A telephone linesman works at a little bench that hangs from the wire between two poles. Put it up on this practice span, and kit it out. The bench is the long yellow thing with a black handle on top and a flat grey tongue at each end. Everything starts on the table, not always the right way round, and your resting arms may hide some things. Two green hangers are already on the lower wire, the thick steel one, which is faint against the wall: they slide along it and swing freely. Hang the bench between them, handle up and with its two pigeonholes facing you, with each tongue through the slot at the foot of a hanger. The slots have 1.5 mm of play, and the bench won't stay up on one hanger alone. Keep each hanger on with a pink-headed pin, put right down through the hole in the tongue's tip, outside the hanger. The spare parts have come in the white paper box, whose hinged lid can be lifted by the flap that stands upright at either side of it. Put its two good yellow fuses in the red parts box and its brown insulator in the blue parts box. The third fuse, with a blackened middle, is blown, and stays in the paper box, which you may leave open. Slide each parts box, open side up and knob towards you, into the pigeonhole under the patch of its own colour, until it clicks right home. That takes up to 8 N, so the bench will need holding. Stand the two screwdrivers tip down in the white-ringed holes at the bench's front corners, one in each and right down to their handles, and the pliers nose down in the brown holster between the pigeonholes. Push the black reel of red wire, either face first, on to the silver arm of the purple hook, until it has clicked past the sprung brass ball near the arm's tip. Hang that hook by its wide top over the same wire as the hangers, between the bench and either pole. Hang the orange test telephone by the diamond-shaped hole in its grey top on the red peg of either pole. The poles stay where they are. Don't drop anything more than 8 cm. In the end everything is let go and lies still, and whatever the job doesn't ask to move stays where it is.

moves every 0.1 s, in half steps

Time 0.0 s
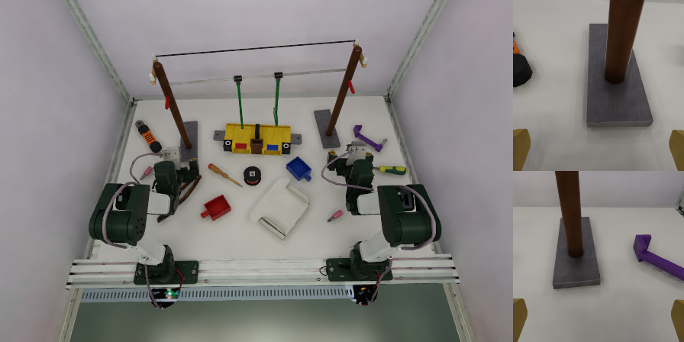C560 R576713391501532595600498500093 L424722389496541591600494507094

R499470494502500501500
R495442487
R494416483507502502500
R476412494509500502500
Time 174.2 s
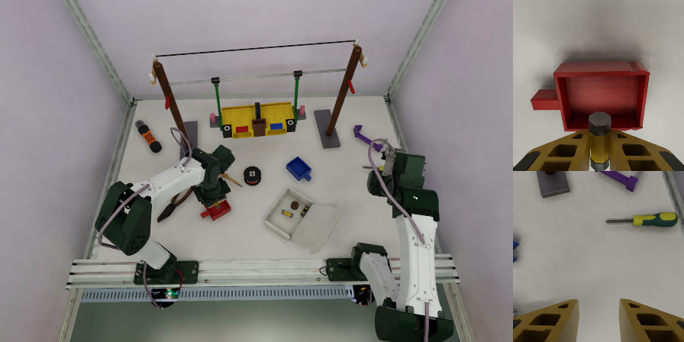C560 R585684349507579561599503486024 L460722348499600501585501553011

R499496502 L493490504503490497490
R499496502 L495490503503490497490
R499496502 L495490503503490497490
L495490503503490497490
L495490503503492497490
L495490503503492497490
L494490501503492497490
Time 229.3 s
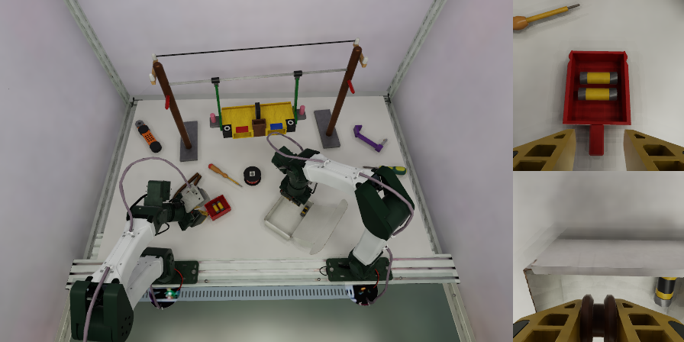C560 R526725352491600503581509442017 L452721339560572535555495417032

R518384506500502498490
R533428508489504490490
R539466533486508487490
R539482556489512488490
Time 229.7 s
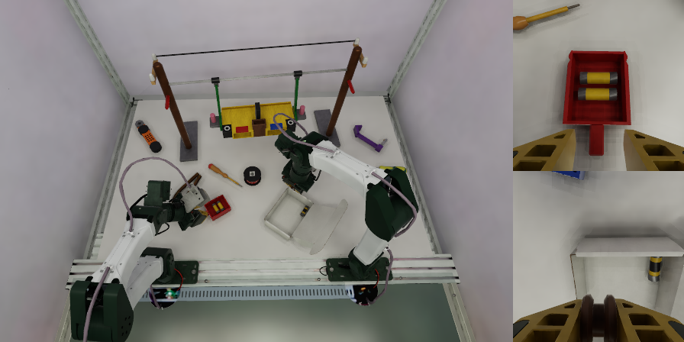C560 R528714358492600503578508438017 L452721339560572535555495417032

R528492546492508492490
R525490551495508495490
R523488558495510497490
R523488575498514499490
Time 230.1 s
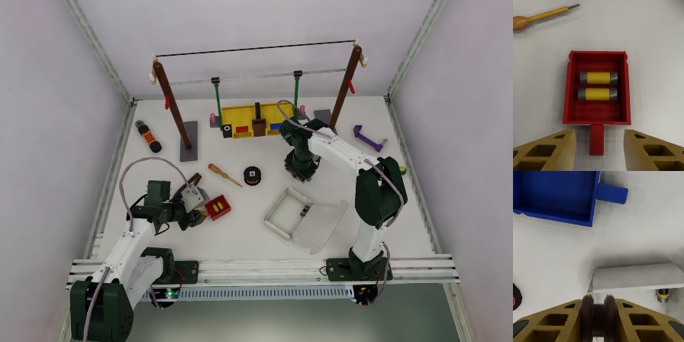C560 R532714369493600502573506432017 L452721339560572535555495417032

R524492578498516499490
R525494574495516497490
R522492569495516497490
R518492545495512497490
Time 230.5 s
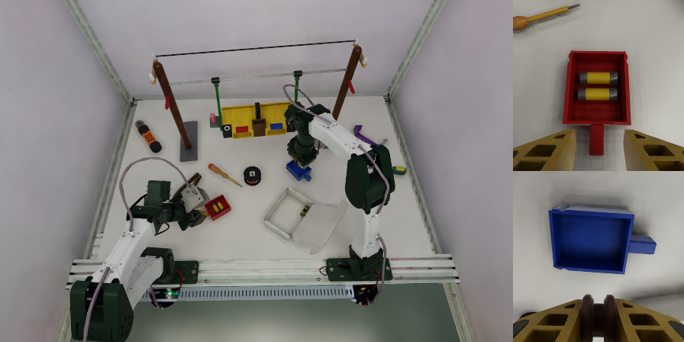C560 R534715383493600504566507425017 L452721339560572535555495417032

R516494531495510497490
R514494523493508498490
R511494520495506497490
R511506512495506497490
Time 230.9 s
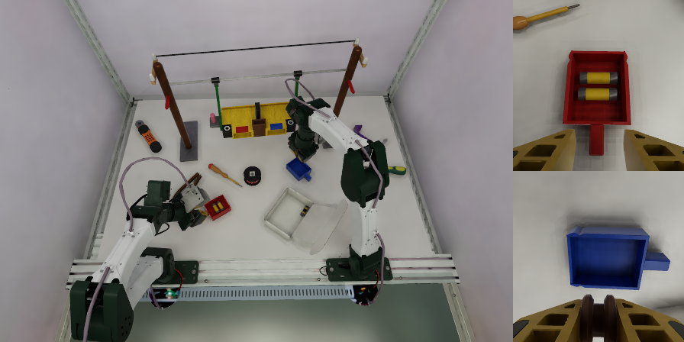C560 R535716388494600503564507423017 L452721339560572535555495417032

R508512500495504497490
R505516497495502497490
R506520499
R506524499
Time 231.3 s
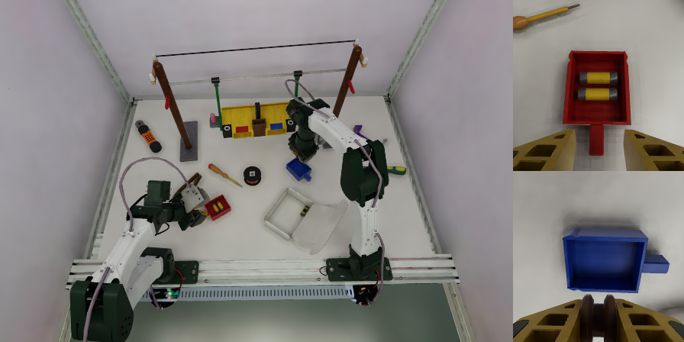C560 R536717387494600502564505423017 L452721339560572535555495417032

R504526501
R503526505
R501522506
R501516506
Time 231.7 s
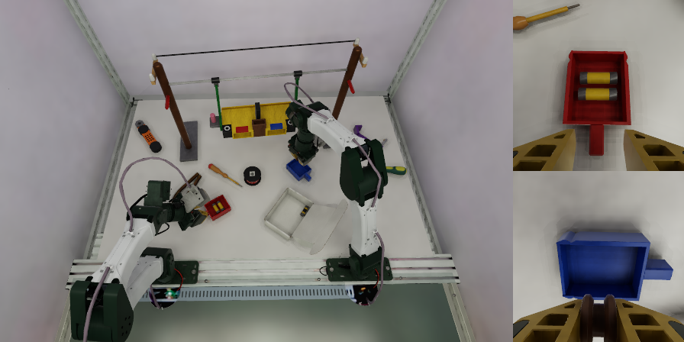C560 R536720387495600501564504423017 L452721339560572535555495417032

R503510505
R503508505
R503506503
R505506503
R505506503
R505506503
R505506503
R505506503
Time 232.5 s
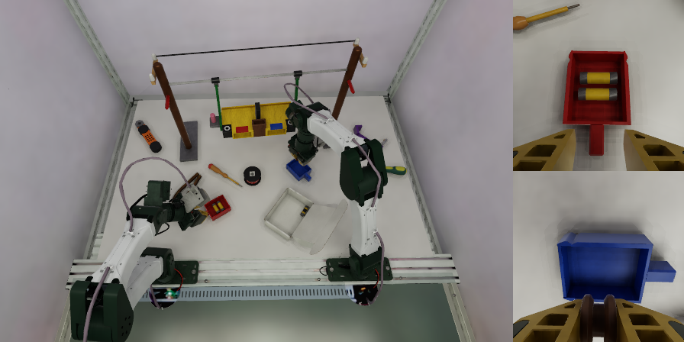C560 R536721387495600501564505423017 L452721339560572535555495417032

R505506503
R502504501
hold
hold
R497516497
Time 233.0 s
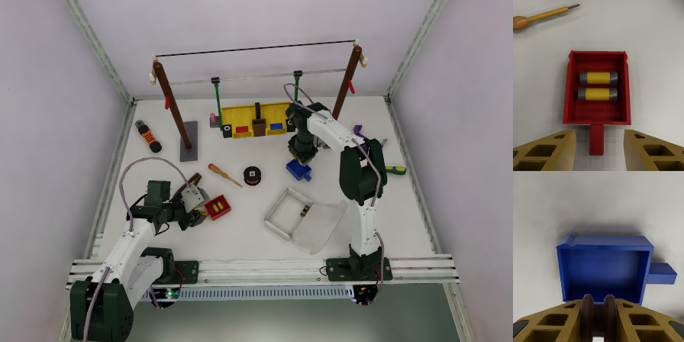C560 R536722387495600501564504423017 L452721339560572535555495417032

R492532494
R492542494
R493540498
R493526504
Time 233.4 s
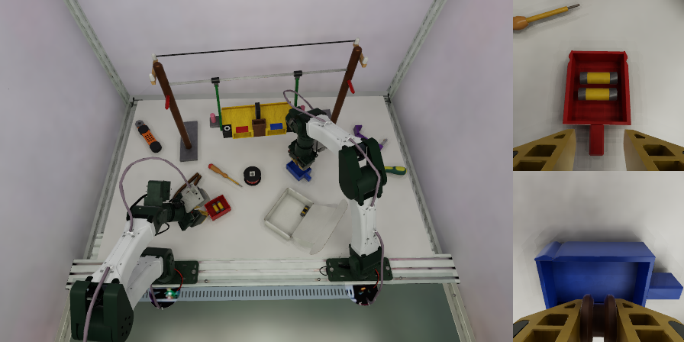C560 R536728386495600500563503422017 L452721339560572535555495417032

R493522506
R491520506
R492522502
R494516501
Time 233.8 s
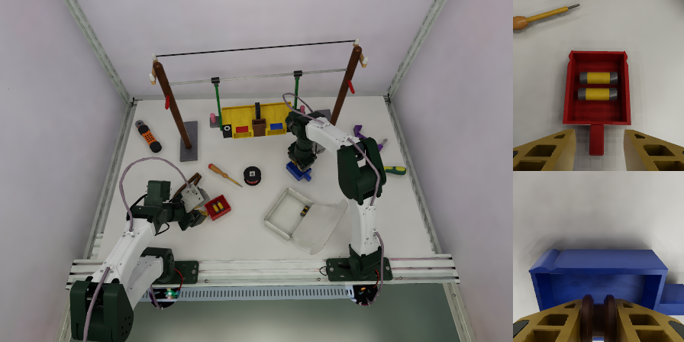C560 R536731386495600501563504422017 L452721339560572535555495417032

R494514501
R494514501
R496518499
R496520499
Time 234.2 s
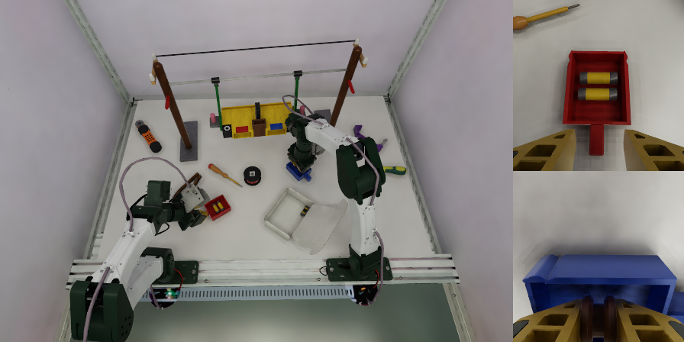C560 R536732387495600501563504422017 L452721339560572535555495417032

R496514499
R494508500
R496504499
R496502499
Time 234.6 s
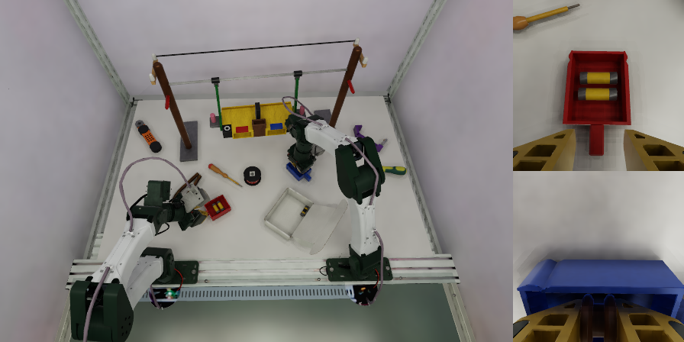C560 R536734387495600501563504422017 L452721339560572535555495417032

R495502497
R495502497
R495502497
R495502497
R497502497
R497502497
R497502497
R498502499
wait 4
R498500499500500500514
R498500499500500500511
R498500500500500500509
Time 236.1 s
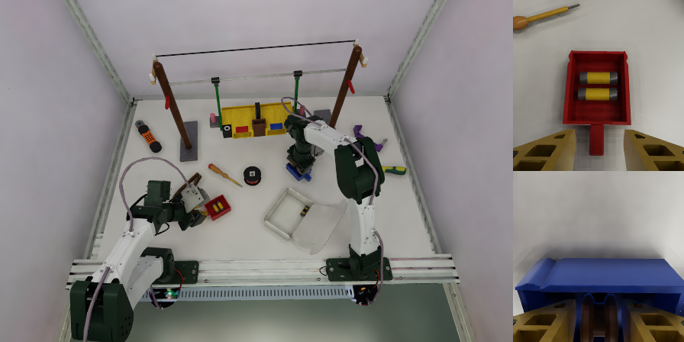C560 R536734387495600501563504422028 L452721339560572535555495417032

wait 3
R499468502503500503500
R498438507507500504500
R502438501505500503500
R507438496
R517450487
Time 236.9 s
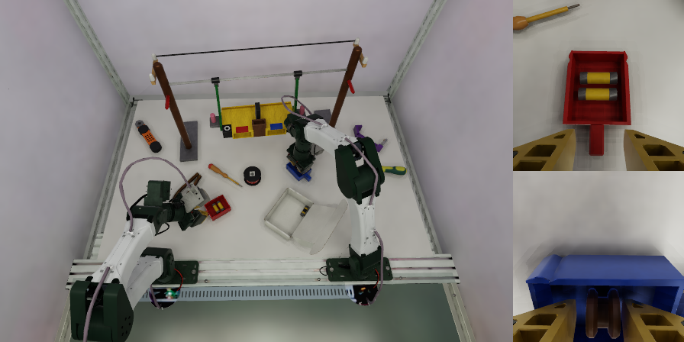C560 R536733387495600502563504422028 L452721339560572535555495417032

R524458481502500501500
R522460480
R519462485505500503500
R516460490507500504500
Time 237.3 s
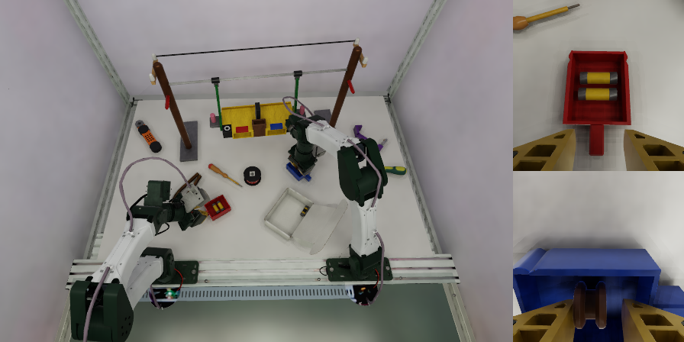C560 R537732384495600501563503422028 L452721339560572535555495417032

R514458490507500504500
R516456483503500503500
R521458478498500500500
R521460476
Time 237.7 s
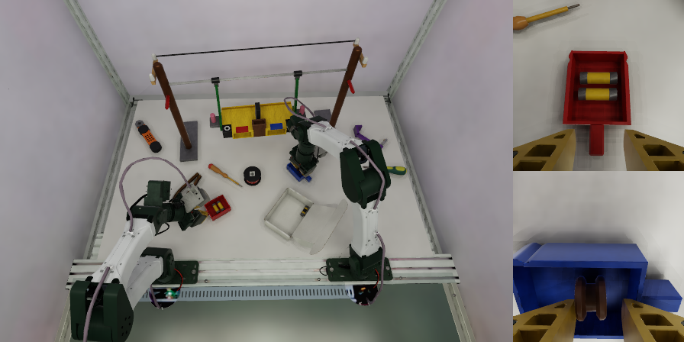C560 R538731382495600501563503422028 L452721339560572535555495417032

R516440483
R513420493
R512422497
R510432499
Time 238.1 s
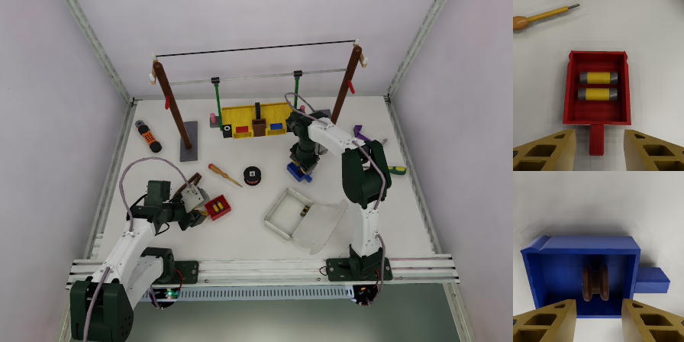C560 R538726383496600500563502422028 L452721339560572535555495417032

R512452491
R514458490
R513458495
R512458497
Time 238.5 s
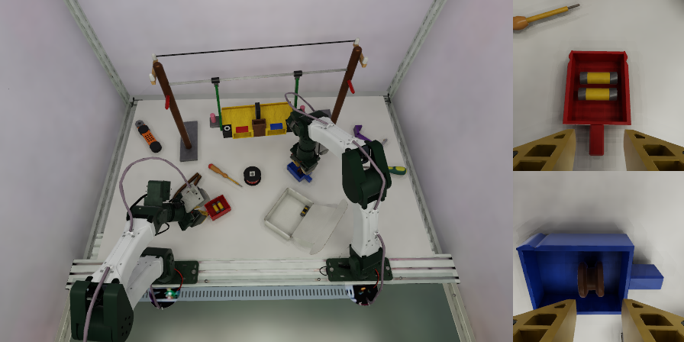C560 R538726382497600498563501422028 L452721339560572535555495417032

R512458497
R510458498505500503500
R510458498505500503500
R510458498505500503500
R510458498505500503500
R510458498505500503500
R510462498
R508474500
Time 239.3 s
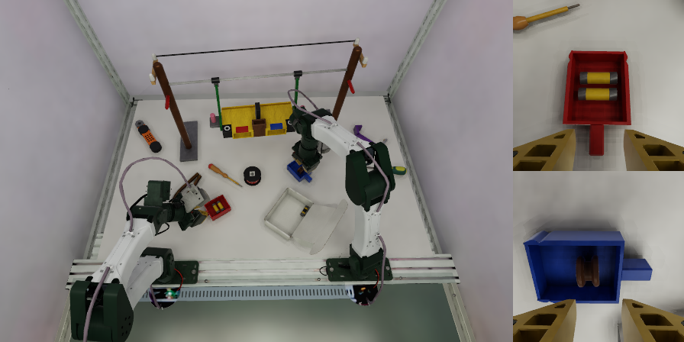C560 R539721381496600500562503421028 L452721339560572535555495417032

R502488501
hold
hold
hold
R499498502
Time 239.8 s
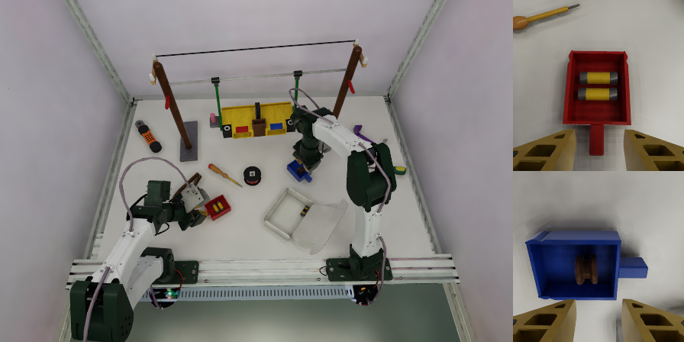C560 R539721381496600501562503422028 L452721339560572535555495417032

hold
hold
hold
R494520500498498500505
R492534500496496499505
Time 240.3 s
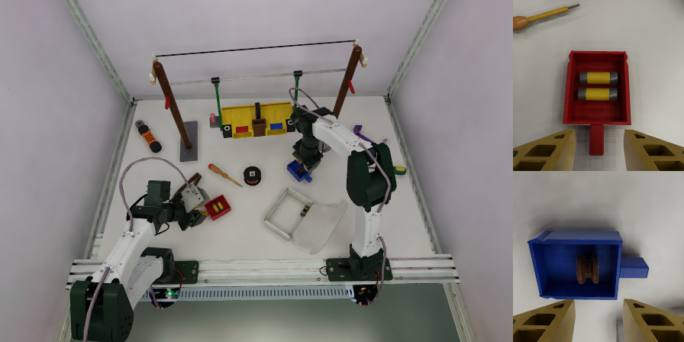C560 R539720381495600501562503422030 L452721339560572535555495417032

R487546499496496499500
R485554500494494500500
R485562500493496498500
R487566499493496498500
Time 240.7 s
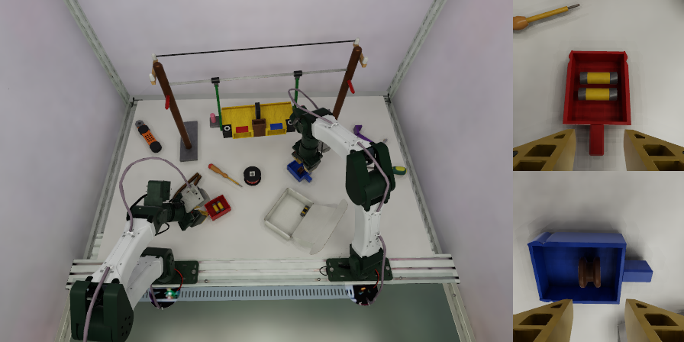C560 R539722382496600500563503422032 L452721339560572535555495417032

R489560497493496498500
R487554499496496499500
R486552502498496500500
R484554504500496502500
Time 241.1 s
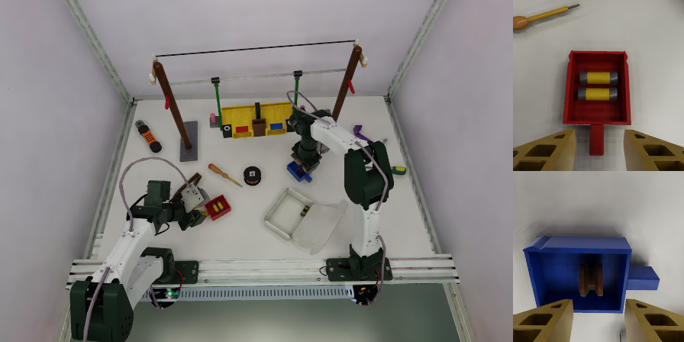C560 R539725382496600500563503423032 L452721339560572535555495417032

R485554506502496501500
R485548506
R485542506
R486540503
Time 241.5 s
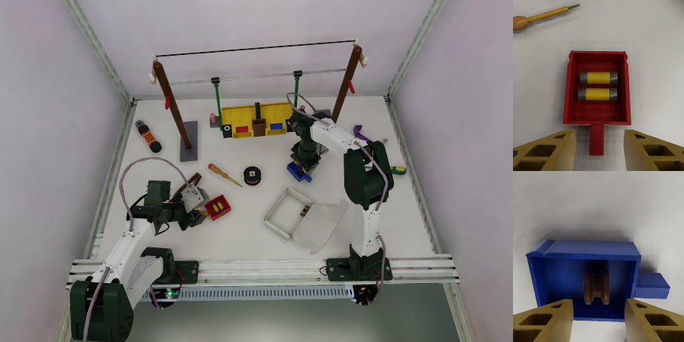C560 R538726383495600502564505423032 L452721339560572535555495417032

R487540499
R487540499
R489540497
R489540497
R489540499
R491540498
R491540498
R491540498
R491540496
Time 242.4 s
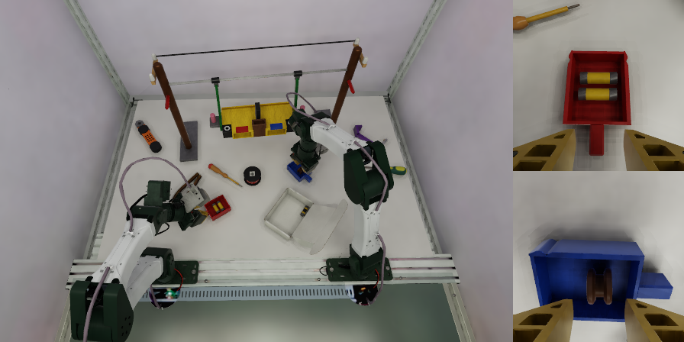C560 R538726384494600503564506423032 L452721339560572535555495417032

R491540496
R491534496
R493526498
R493524498
R493524498
R493524498
R493524498
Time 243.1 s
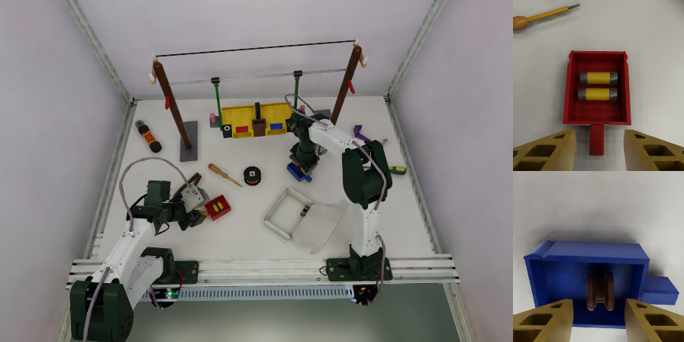C560 R538728384495600502564505423032 L452721339560572535555495417032

R493524498
R495522497
R497514497
R500506498
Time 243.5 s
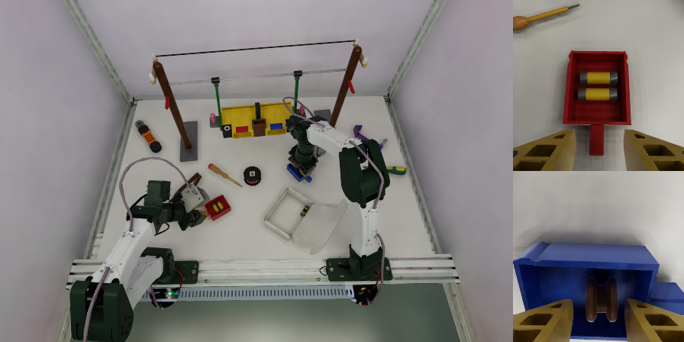C560 R537731383495600501565504424032 L452721339560572535555495417032

hold
hold
hold
hold
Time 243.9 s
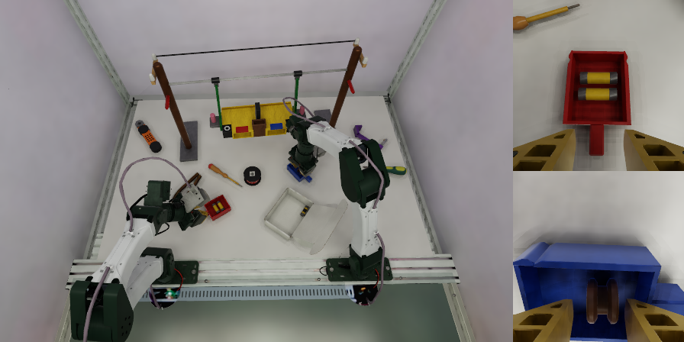C560 R537731383495600501565504424032 L452721339560572535555495417032

R500500500500500500478
R500498500500500500478
R500498500500500500488
R500498500500500500494
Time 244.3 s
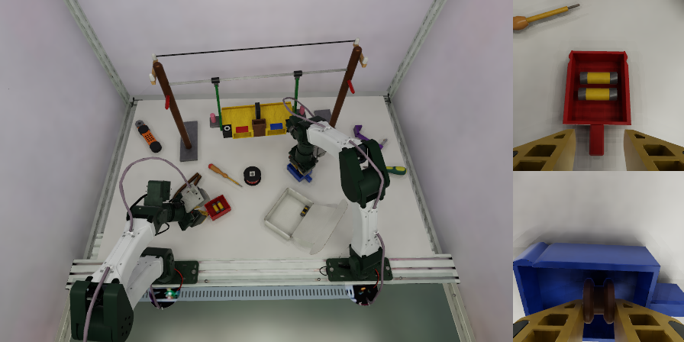C560 R537731383495600501565504424017 L452721339560572535555495417032

R500498500500500500494
R500498500500500500494
R505478511513502509504
R507456521525504516500
R503456526537504526500
R495456530546502534500
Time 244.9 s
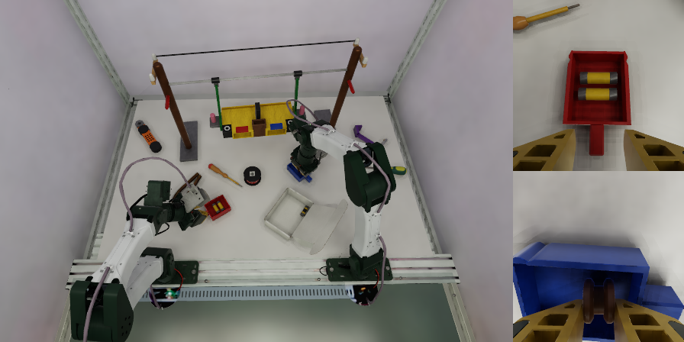C560 R538731382492599508564512424017 L452721339560572535555495417032

R486456541554502540500
R476456550557500545500
R470456553559500547500
R471456555559500547500
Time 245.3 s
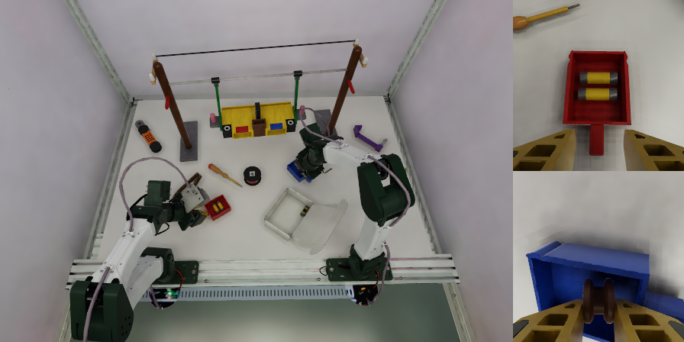C560 R538730383477593529559537429017 L452721339560572535555495417032

R470466551555498544500
R470474545547498540500
R473480540539496533500
R480486526529498524500
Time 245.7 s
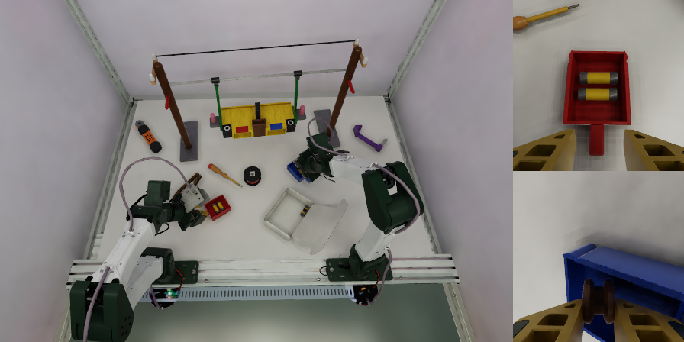C560 R536730386464582545553557438017 L452721339560572535555495417032

R489492513517498518500
R492490510512498514500
R495496503507498513500
R496500499504498509500
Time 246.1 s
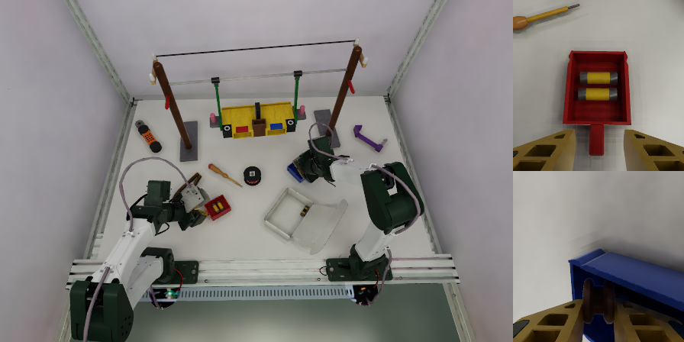C560 R535731387460577549551563442017 L452721339560572535555495417032

R498500499504500507500
R499500496501500506500
R501500496500500506500
R501500496
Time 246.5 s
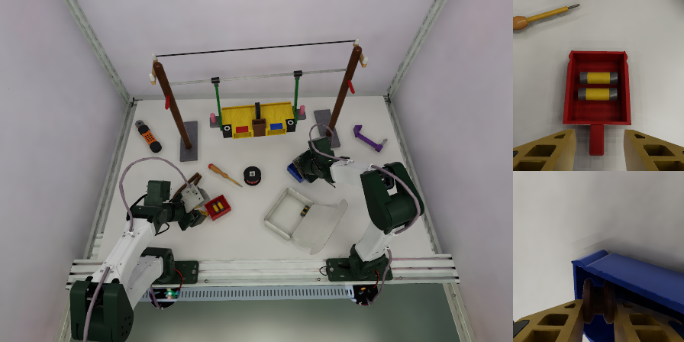C560 R535731388459576551551565443017 L452721339560572535555495417032

R500500494
R500500494
R500500494
R500500494
R500500494
R500500494
R500500494
R500500494
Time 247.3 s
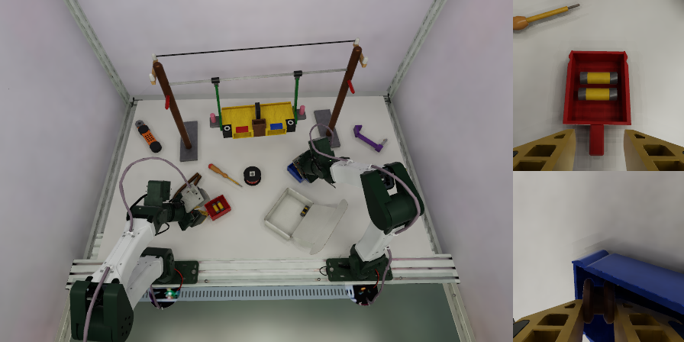C560 R535731388459576551550565444017 L452721339560572535555495417032

R500500494
R500500494
R500500494
R500500494
R500500494
R500500494
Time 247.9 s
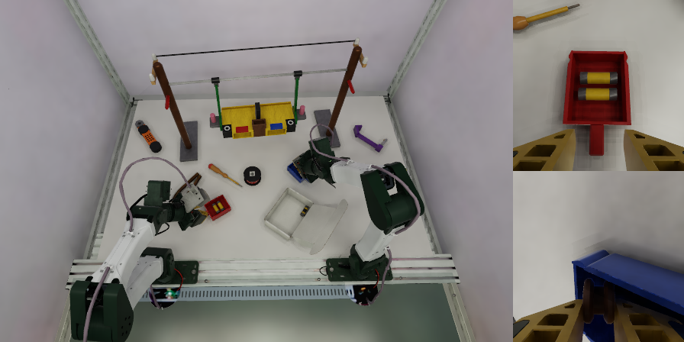C560 R535731388458575551550566444017 L452721339560572535555495417032

R500500494
R500500494
R500500494
R500500494
R500500494
R500500494
R500500494
R500500494
